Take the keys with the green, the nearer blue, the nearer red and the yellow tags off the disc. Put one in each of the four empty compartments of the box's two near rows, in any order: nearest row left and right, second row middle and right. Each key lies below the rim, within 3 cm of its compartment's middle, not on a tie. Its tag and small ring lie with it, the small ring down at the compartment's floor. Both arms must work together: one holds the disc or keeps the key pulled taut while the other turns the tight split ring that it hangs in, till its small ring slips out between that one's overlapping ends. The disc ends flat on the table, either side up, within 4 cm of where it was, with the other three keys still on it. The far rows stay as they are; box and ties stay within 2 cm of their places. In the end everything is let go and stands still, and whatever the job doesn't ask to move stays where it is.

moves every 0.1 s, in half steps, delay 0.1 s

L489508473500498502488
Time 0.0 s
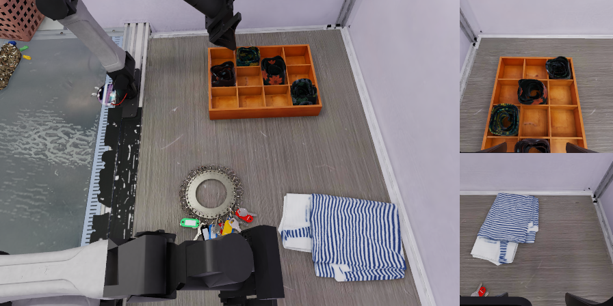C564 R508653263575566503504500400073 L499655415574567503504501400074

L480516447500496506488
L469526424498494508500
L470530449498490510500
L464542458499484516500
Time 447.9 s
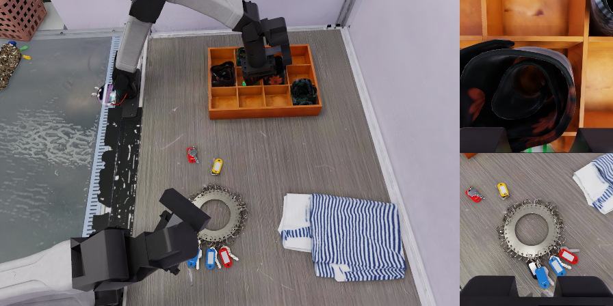C564 R469676281534583544578500438010 L511704416522598501502500400020

L494502502
L494502502
L494502502
L494502502
L494502502
L496502502
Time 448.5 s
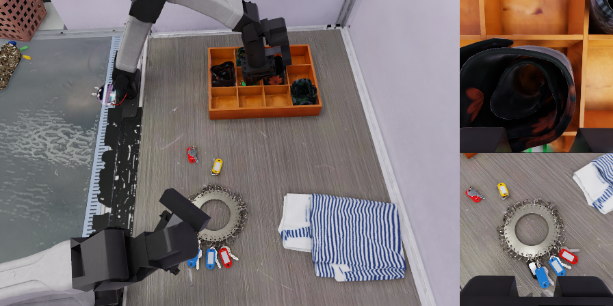C564 R469676281534583544578500438010 L511704416522598500502500400020

L496502502
L496502502
L496502502
L496502502
L496502502
L496500500
L496500502
L496498502500500502514
L496498502500500502509
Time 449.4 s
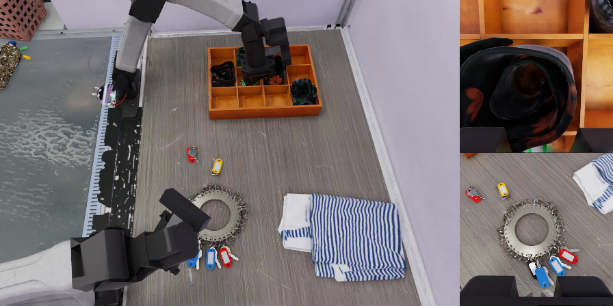C564 R469676281534583544578500438010 L511704416522598500501500400020

L496498500500500502509
L498496500
L498466496
L498436496
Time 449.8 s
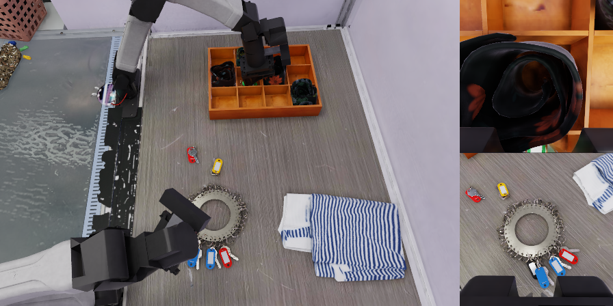C564 R469676281534583544578500438010 L510705417521598500502500400027

L500406496
L506384496
L502376492500502494500
L493378488
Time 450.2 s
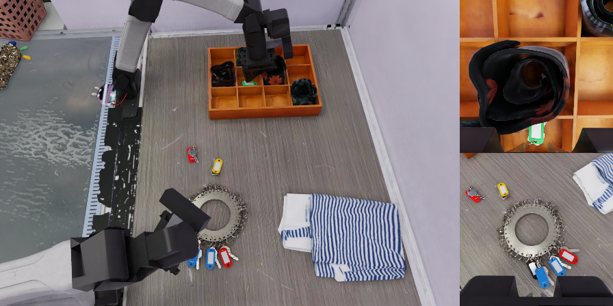C564 R469676281534583544578500438010 L511696417520598500501500400027

L480410461502520502500
L471438437502536504500
L464462416502548508500
L466468406502552506500
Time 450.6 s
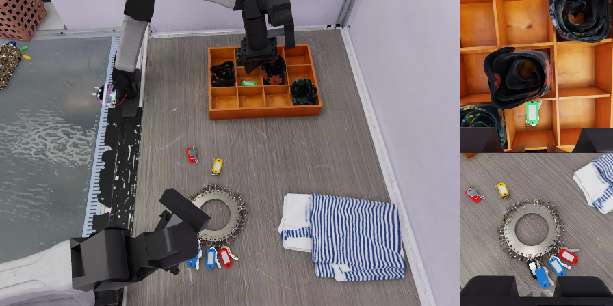C564 R469676281534583544578500438010 L509685413519598499492500400027

L470468411502554504500
L472466417500552502500
L472466417500552502500
L472466415500552502500
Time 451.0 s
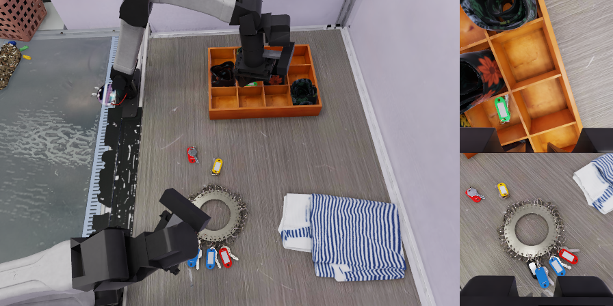C564 R469676281534583544578500438010 L505684401514599497469501405027

L474464413498554502500
L478462411498554502500
L480464413498554502500
L480472415498554502500
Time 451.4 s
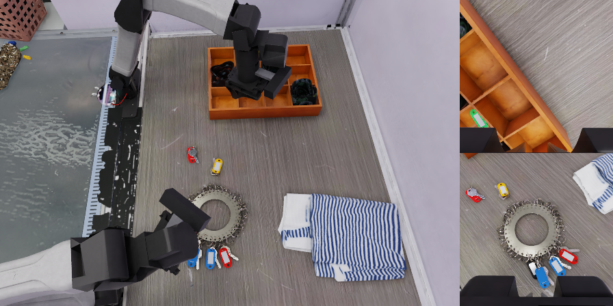C564 R469676281534583544578500438010 L501682389509599495444501417027

L476492423500554504500
L475506429502554506500
L479516433504552506500
L479520433506554506500
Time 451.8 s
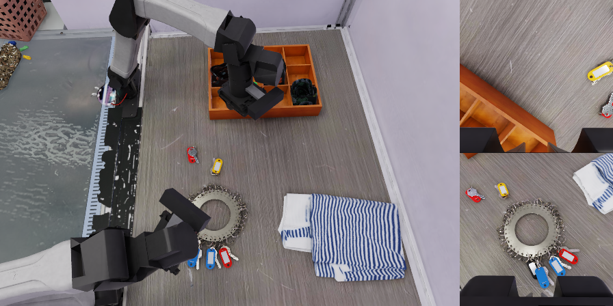C564 R469676281534583544578500438010 L498680378508599493423501436027

L479520433506554504500
L481518433506554502500
L481518435506554502500
L483520437506554502500
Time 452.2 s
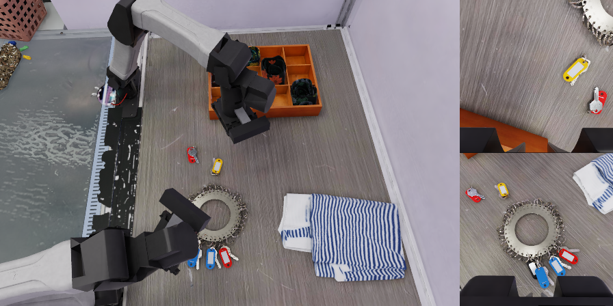C564 R469676281534583544578500438010 L494684367503600494407500462027

L485522435506554502500
L485520435506554500500
L487516433504554498500
L489512431504554498500
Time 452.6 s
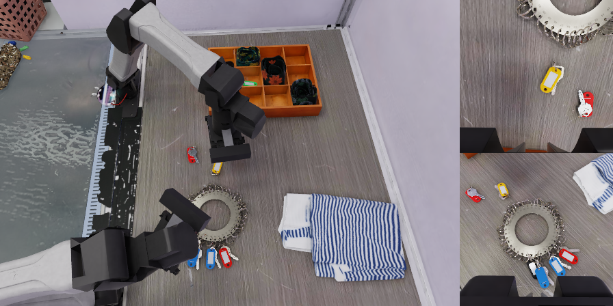C564 R469676281534583544578500438010 L490688358498600497401498489027

L495510434504552496500
L497510440504546496500
L496508452504538496500
L500502466502526498500
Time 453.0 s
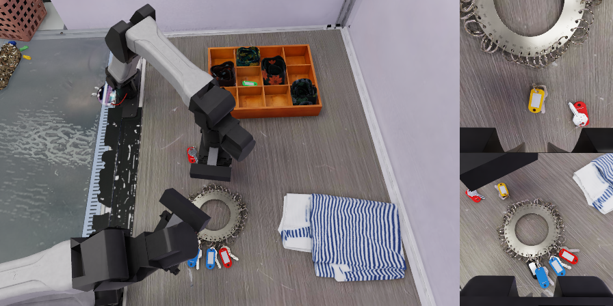C564 R469676281534583544578500438010 L487691350497600499401497514027

L501500470502522496500
L501498472502520496500
L499500470502520498500
L497500468502518498500
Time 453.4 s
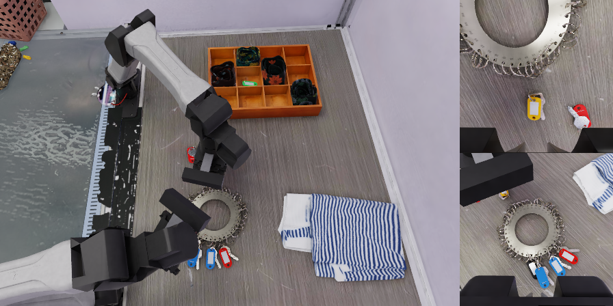C564 R469676281534583544578500438010 L487692347497600501403497524027

L497500468502518498500
L495500472502518498500
L495500474502516498500
L497498480502510498500
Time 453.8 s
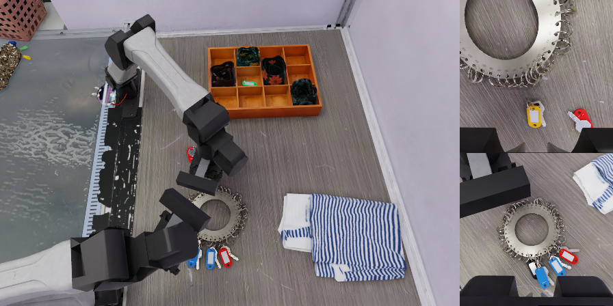C564 R469676281534583544578500438010 L486693344497600501405497532027

L499496484500506498500
L501494486
L501494486
L501494486
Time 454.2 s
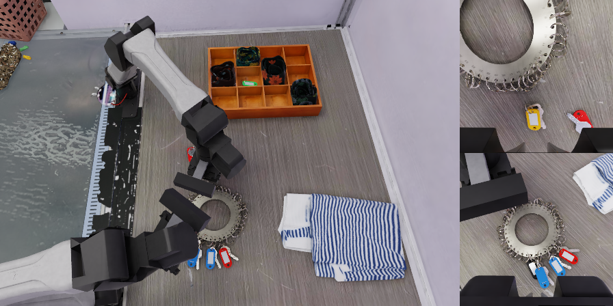C564 R469676281534583544578500438010 L486694343497600502406497535027

L501494486
L501494486
L501496488
L498498494
hold
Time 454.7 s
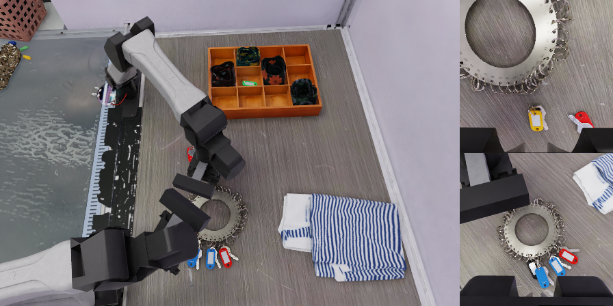C564 R469676281534583544578500438010 L486693342498600501407498536027

hold
hold
L498518498502496500515
L498536494502492500515
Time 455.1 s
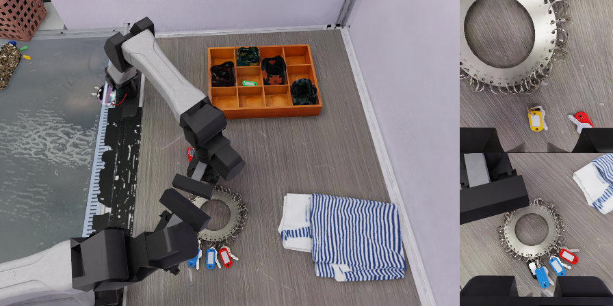C564 R469676281534583544578500438010 L486693342498600501407498536027

L496552492502488500507
L494558492500486500500
L494548494500488500500
L498540494498490498500
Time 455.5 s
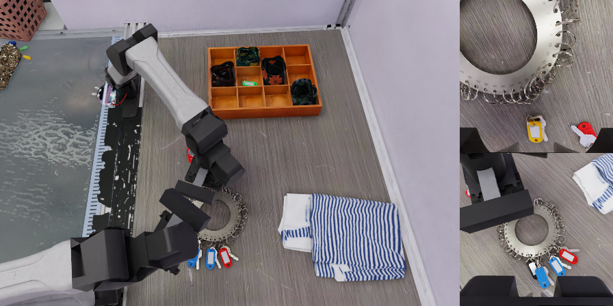C564 R469676281534583544578500438010 L485699341497600503406496533043

L500532492496492498500
L498528496498492498500
L498526496498494500500
L498528498
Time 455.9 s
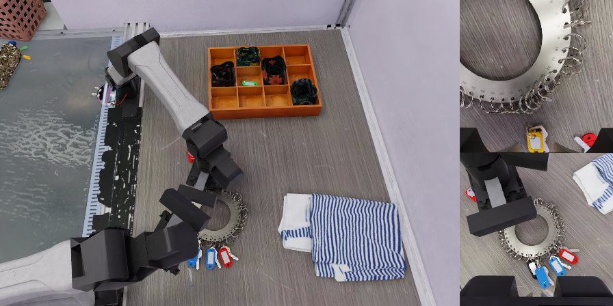C564 R469676281534583544578500438010 L485702340498600502405497531043

L496526500
L496528500
L496528500
L496526500
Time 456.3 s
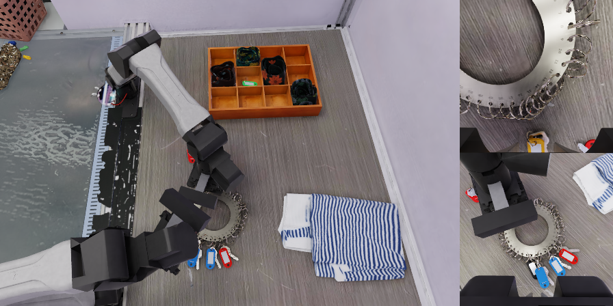C564 R469676281534583544578500438010 L486705340498600502405498531043

L496520502
L496516502
L496512500
L494512502
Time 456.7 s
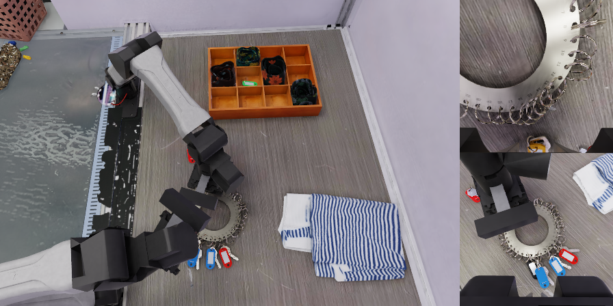C564 R469676281534583544578500438010 L486706340498600502405498531043

L494512502
L494512502
L494512502
L494512502
L494512504
L494510502
L496506502
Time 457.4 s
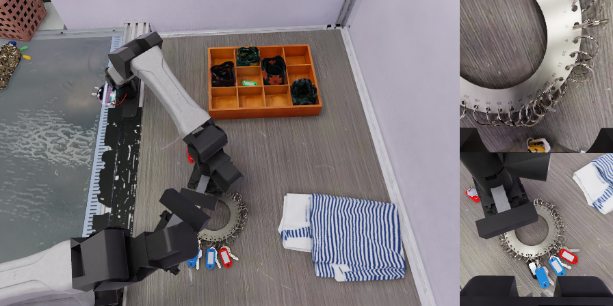C564 R469676281534583544578500438010 L486707340498600502405498530043

L496506500
L496506502
L496506502
L496506502
L496506502
L496506502
L496506502
L498506502
L498506502
